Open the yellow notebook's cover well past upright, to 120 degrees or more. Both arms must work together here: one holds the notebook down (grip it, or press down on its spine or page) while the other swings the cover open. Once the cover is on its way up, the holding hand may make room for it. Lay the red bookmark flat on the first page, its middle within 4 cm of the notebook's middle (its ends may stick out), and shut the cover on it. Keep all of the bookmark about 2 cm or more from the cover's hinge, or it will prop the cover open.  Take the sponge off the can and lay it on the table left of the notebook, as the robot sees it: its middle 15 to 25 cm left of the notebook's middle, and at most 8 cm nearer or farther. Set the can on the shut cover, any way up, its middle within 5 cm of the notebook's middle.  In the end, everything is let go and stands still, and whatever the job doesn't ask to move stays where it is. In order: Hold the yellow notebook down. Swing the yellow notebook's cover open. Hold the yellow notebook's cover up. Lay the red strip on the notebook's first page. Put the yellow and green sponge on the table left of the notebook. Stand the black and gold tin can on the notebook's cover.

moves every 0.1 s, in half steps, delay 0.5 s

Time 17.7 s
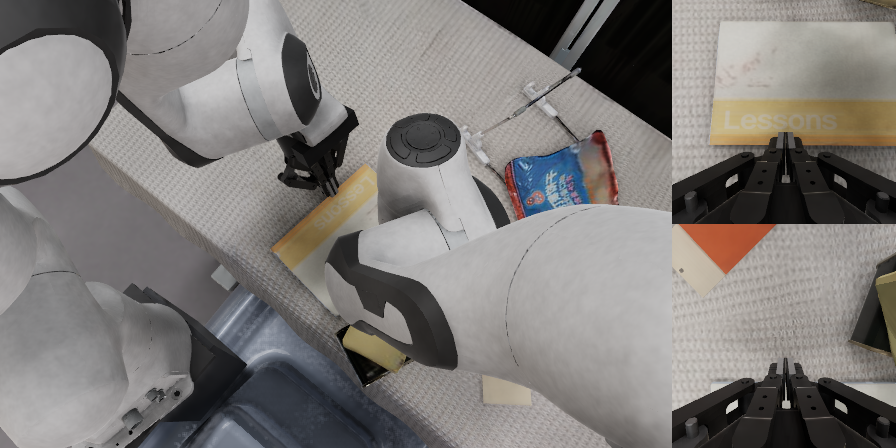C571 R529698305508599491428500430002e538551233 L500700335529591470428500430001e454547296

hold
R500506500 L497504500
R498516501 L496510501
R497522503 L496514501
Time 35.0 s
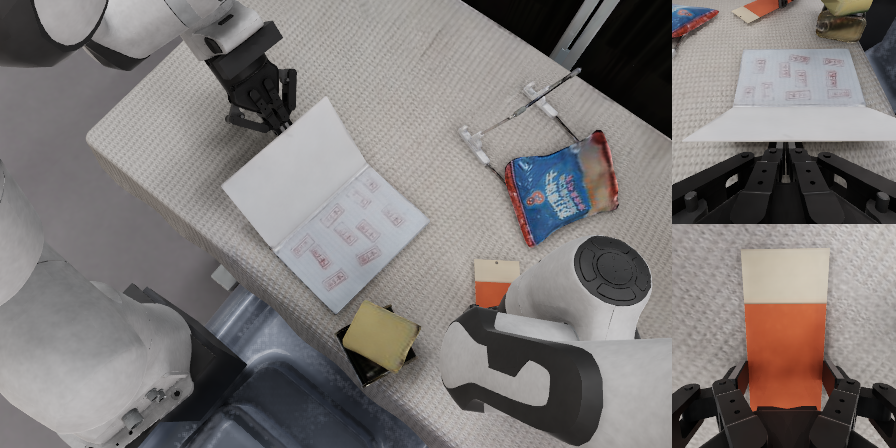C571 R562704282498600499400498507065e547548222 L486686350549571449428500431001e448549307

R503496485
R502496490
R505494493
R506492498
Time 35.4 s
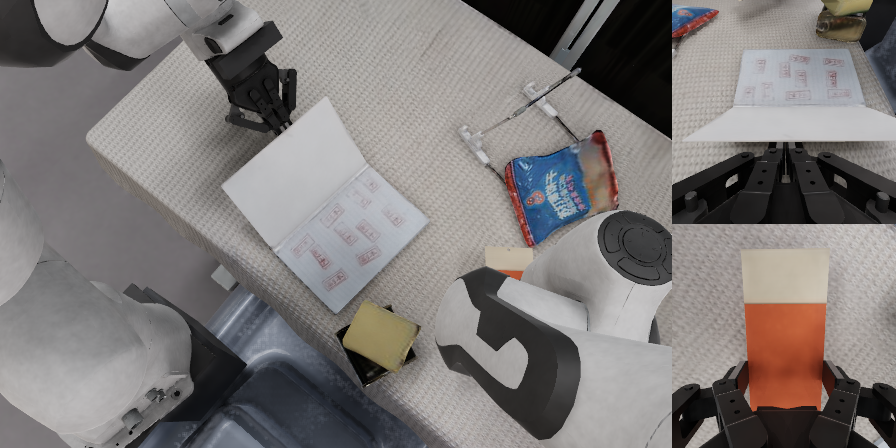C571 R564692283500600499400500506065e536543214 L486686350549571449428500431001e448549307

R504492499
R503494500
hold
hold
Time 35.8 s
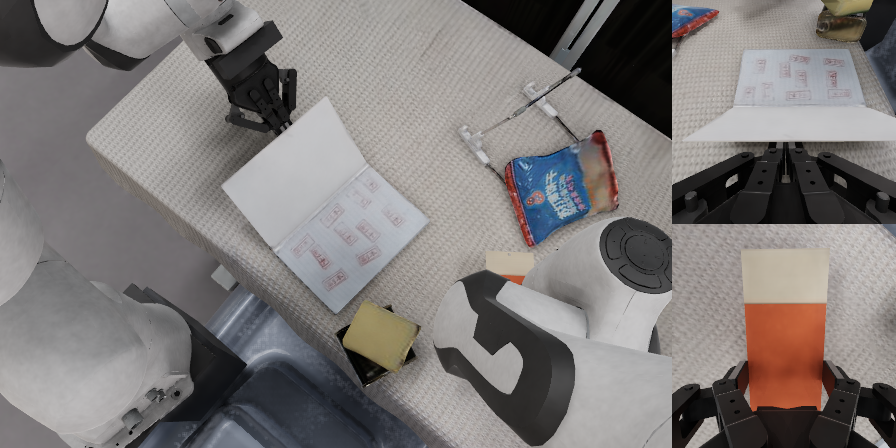C571 R563692282499600499400500506065e535543213 L486686350549571449428500430001e448549307

hold
hold
hold
hold
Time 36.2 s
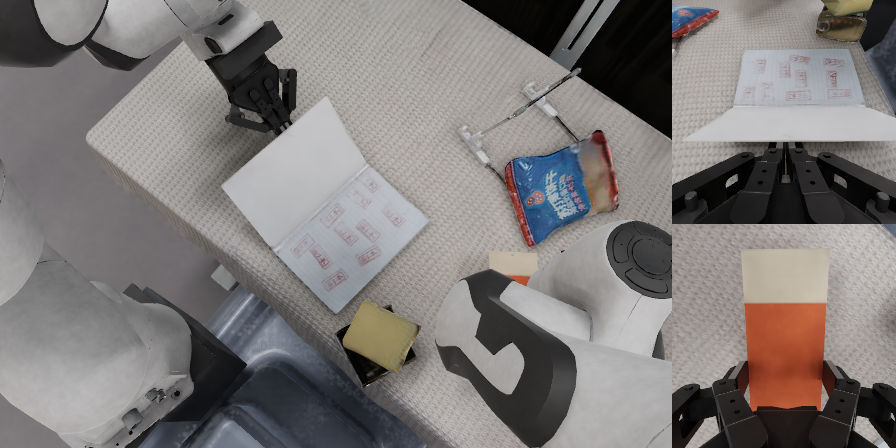C571 R564691281500600500400500506065e534543212 L486686350549571449428500430001e448549307

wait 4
R494496505
R491488508
R480476514500494500490
R474464519500488500490
R459454529499468498490
R446448538497450500490
R428450548497432500490
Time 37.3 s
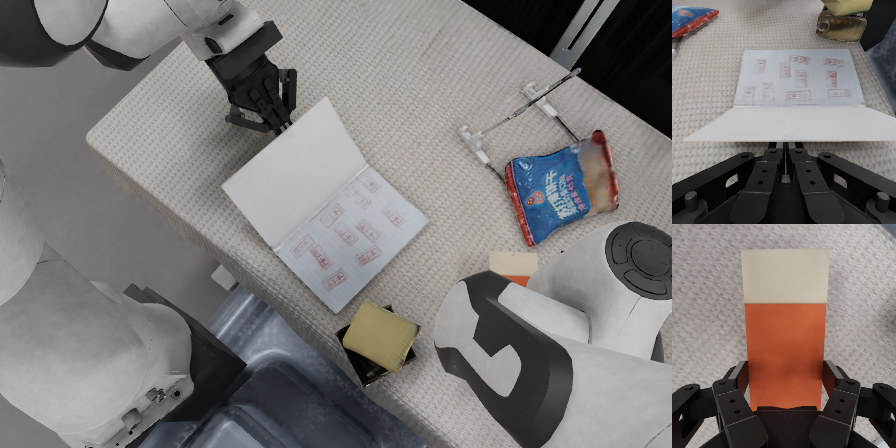C571 R564691281500600500400500506065e533542212 L486686350549571449428500430001e448549307

R417456554497422500490
R410468557497414500490
R407480560496408501490
R408488559494402500490
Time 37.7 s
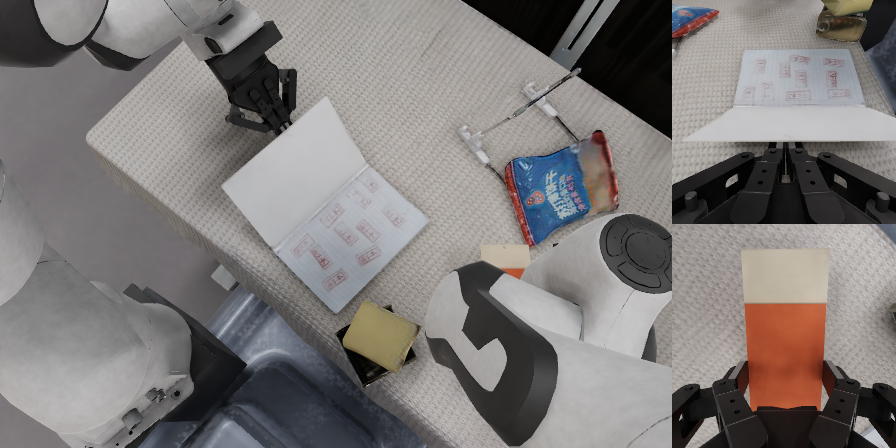C571 R561688284500600501400500498065e530542211 L486686350549571449428500430001e448549307

R411494562494398500490
R412502563493394501490
R412508566493392501490
R413514568492390499490
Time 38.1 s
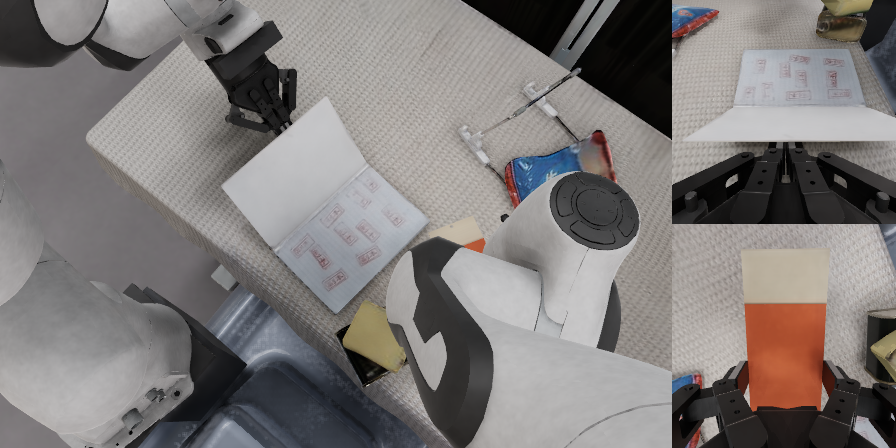C571 R550683292501600502409501459065e526542209 L486686350549571449428500430001e448549307

R413516568492390499490
R416528565492392499490
R421536564492394499490
R433550557492398499490
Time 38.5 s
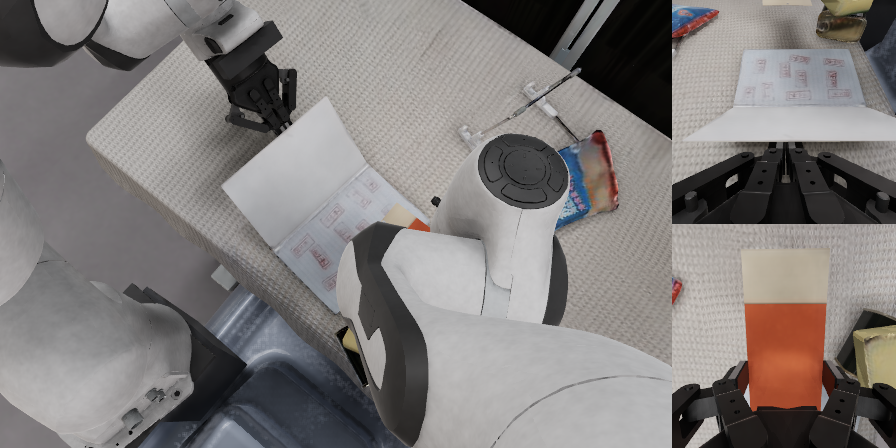C571 R536680300501600503441503419065e525542211 L486686350549571449428500430001e448549307

R442562552492402499490
R457570542494408500490
R467574535494414500490
R479572531497422500490
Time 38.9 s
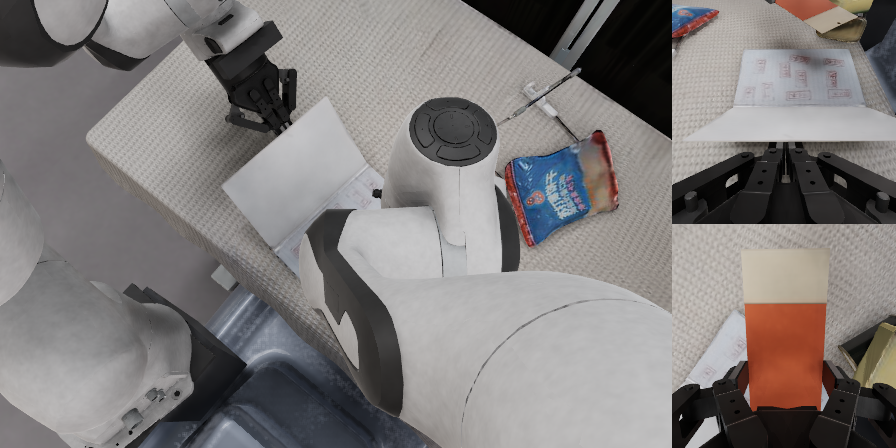C571 R523681309500600503493503400065e529544218 L486686350549571449428500430001e448549307

R486568530499430498490
R493560526499454498490
R497554524500474497490
R498544523500486497490
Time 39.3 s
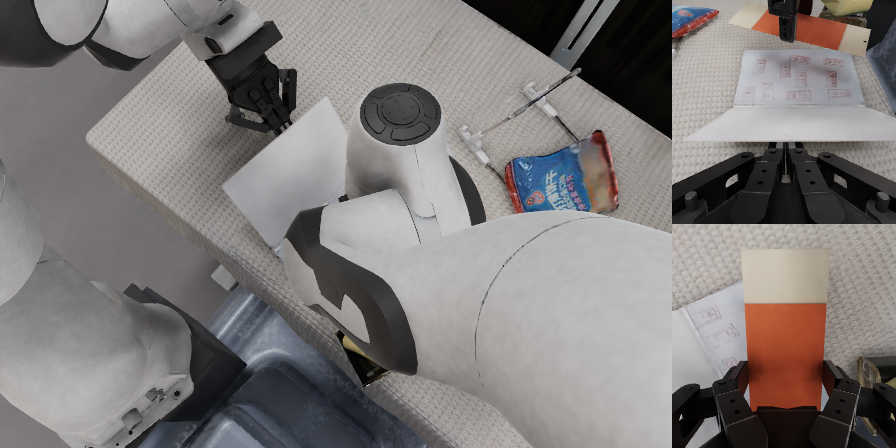C571 R514688314500600501541501409065e536548229 L486686350549571449428500430001e448549307

R500536521502492496490
R501532520500494494490
R504530517500496494490
R506528516500498494490
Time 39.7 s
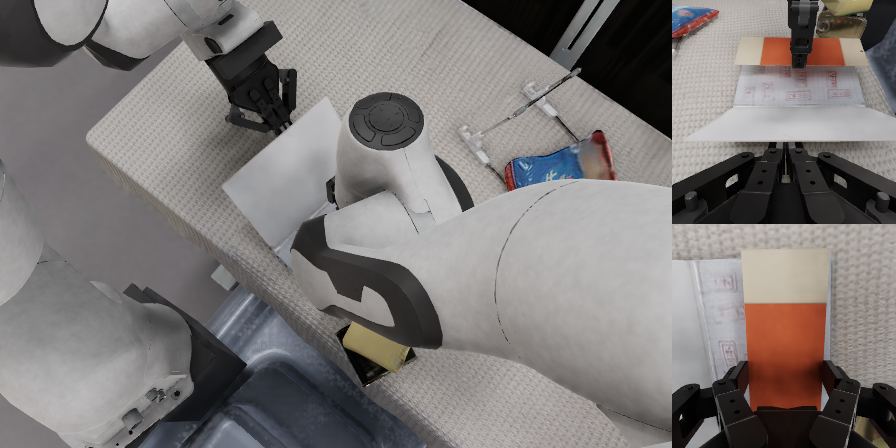C571 R512696315498600500567501426065e541553237 L486686350549571449428500430001e448549307

R506528516
R506524516
R506522516
R504518515503500495514
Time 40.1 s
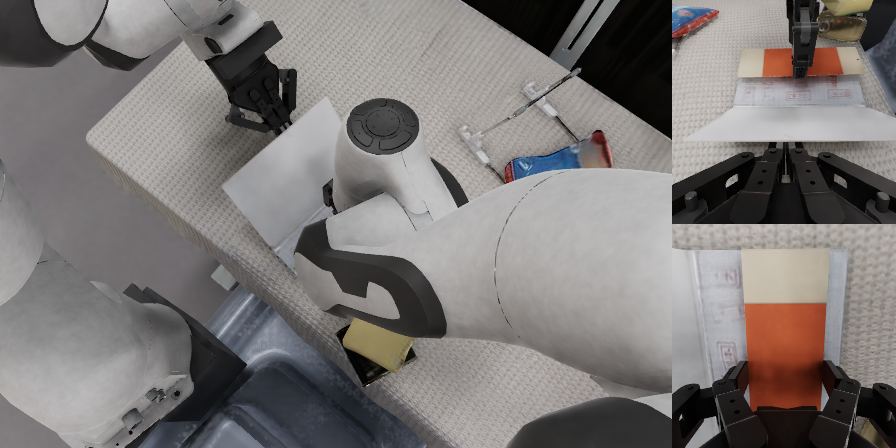C571 R511700316498600499570501428065e542556241 L486686350549571449428500430001e448549307

R504516515503500495514
R504514515502500496514
R506514513502500496508
R503514513
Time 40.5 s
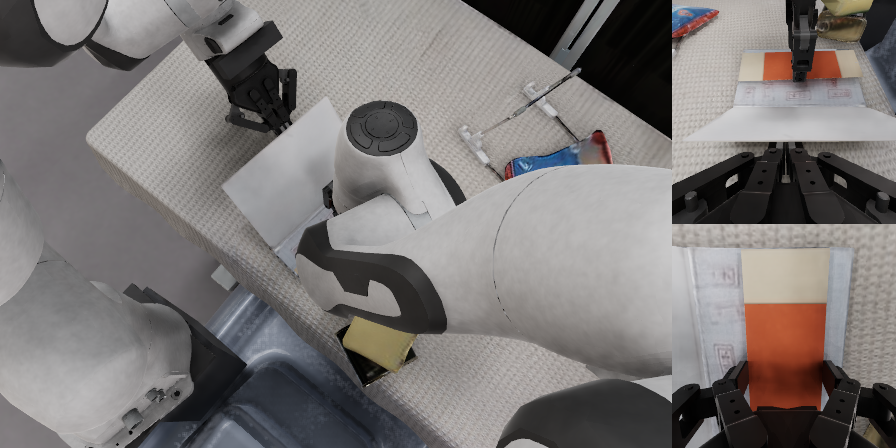C571 R511702316498600499570501429065e542557242 L486686350549571449428500430001e448549307

R502512509
R500506506
hold
hold
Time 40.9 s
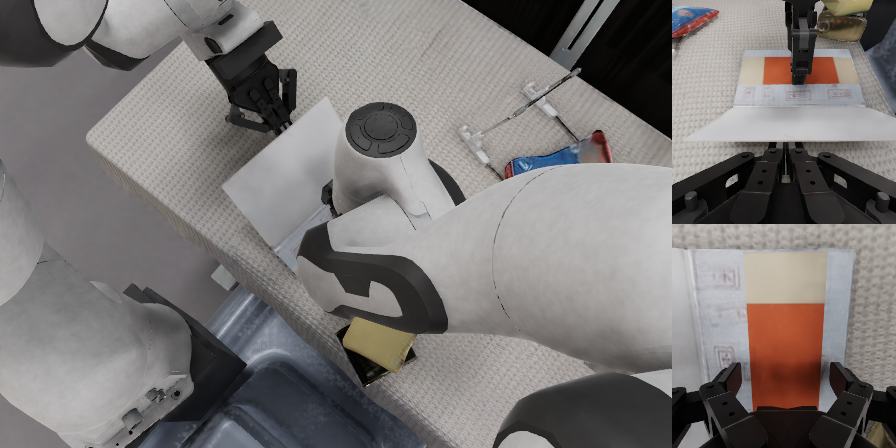C571 R511703317498600499570501429078e542558243 L486686350549571449428500430001e448549307

R503496500
R502496499
R502488499
R502480499
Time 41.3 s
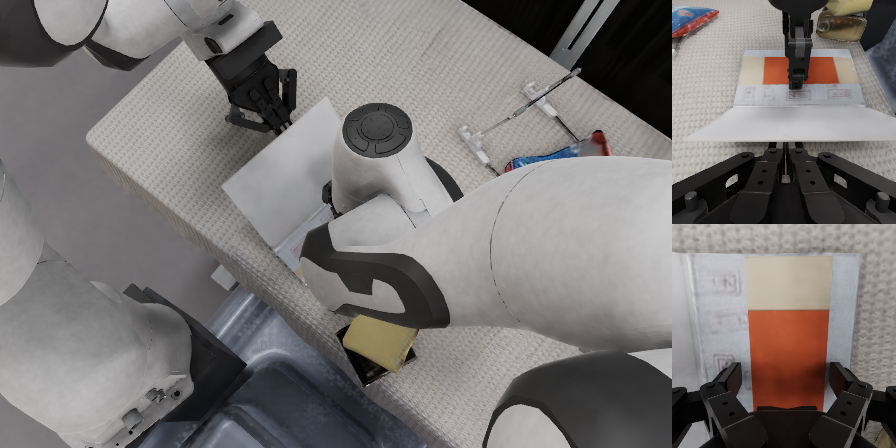C571 R511705318499600500570500429078e543559245 L486686350549571449428500430001e448549307

R502466499
R502454496
R504456492
R505464488
R507476481
R506484476494500500500
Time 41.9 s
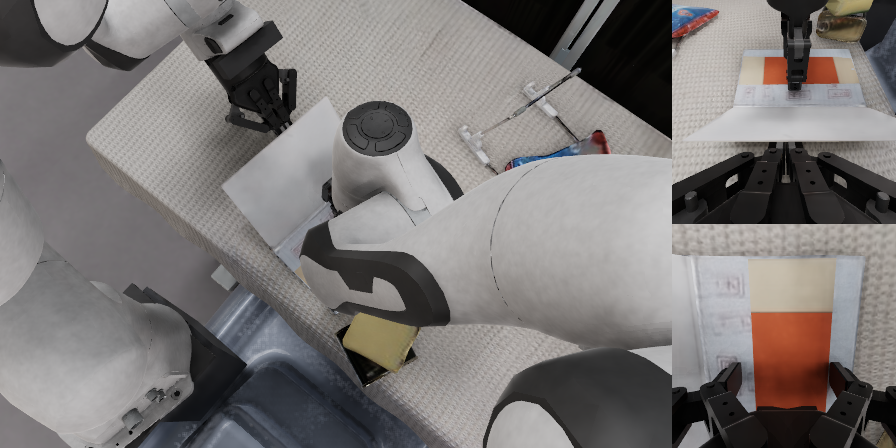C571 R511704319499600500570501429078e543559245 L486686350549571449428500430001e448549307

R505488475493500501500
R505488475493500501500
R506488479494500500500
R506488485
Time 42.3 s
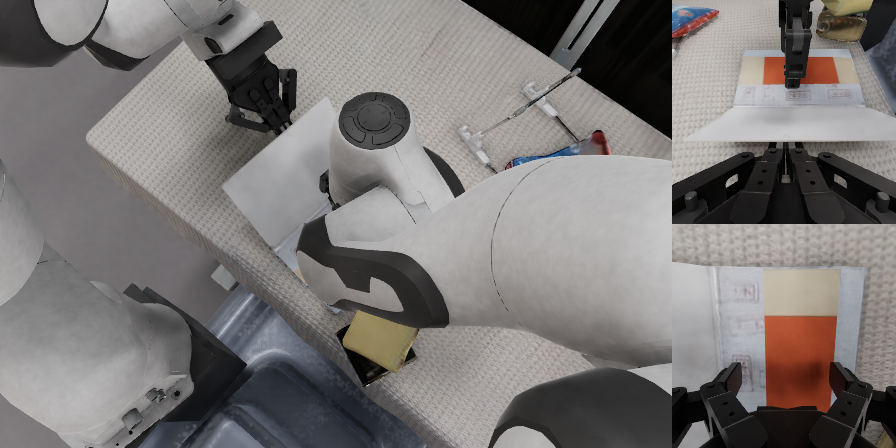C571 R511701321500600503571502429078e542558243 L486686350549571449428500430001e448549307

R505492491
R502496496
hold
hold
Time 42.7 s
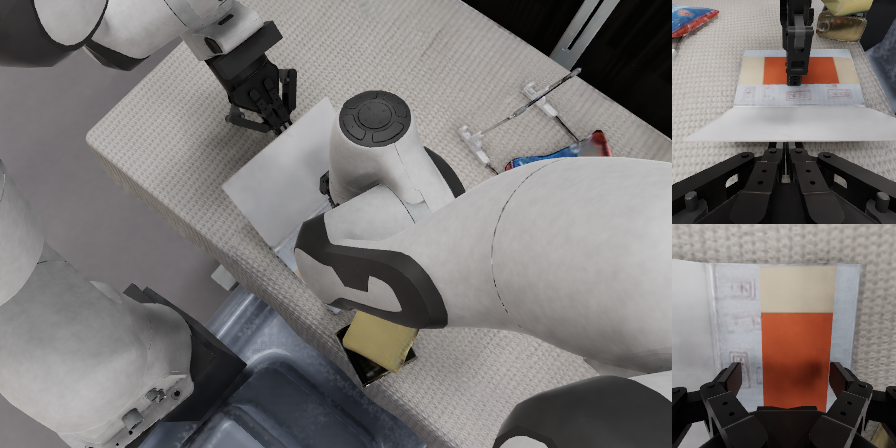C571 R511700319500600501571501429078e542557242 L486686350549571449428500430001e448549307

R497504503
R497504503
R497504503
R497504503
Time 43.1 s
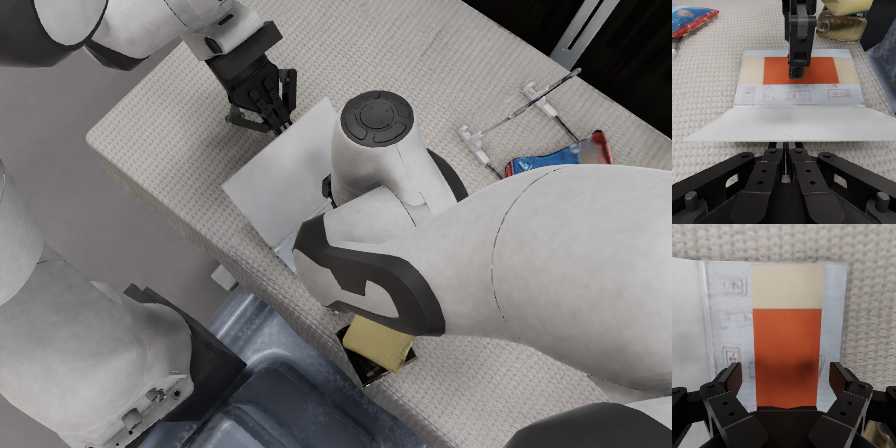C571 R512698318500600500571500429078e541555240 L486686350549571449428500430001e448549307

R497504503
R497504503
R497504503
R508490506508500509460
R516478510515500518460
R534456516529500528460 L497492487501498502499
R554436515535500533460 L497484474503496503499
R565428508540502532460 L514468457504496505499
R566428504541502531466 L532452445505496506499
